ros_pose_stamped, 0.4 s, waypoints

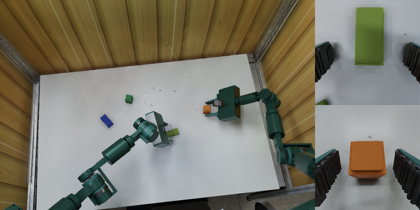R 495 -246 32, 11 68 -72, 98 -18 -1, 58. L 401 -33 18, 7 -40 -91, -99 -15 0, 80. Camera 47 33 1385, 35 -2 -94, -11 -99 -2
right_pose: {position: {x: 0.4954, y: -0.2462, z: 0.0322}, orientation: {x: -0.714, y: -0.593, z: -0.281, w: 0.243}}
right_gripper: {position: 0.0580}
left_pose: {position: {x: 0.4008, y: -0.0330, z: 0.0180}, orientation: {x: 0.743, y: -0.637, z: 0.158, w: 0.133}}
left_gripper: {position: 0.0800}

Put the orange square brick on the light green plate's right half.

right_pose: {position: {x: 0.4954, y: -0.2462, z: 0.0327}, orientation: {x: -0.713, y: -0.595, z: -0.281, w: 0.244}}
right_gripper: {position: 0.0169}
left_pose: {position: {x: 0.4007, y: -0.0331, z: 0.0181}, orientation: {x: 0.743, y: -0.636, z: 0.158, w: 0.133}}
left_gripper: {position: 0.0387}
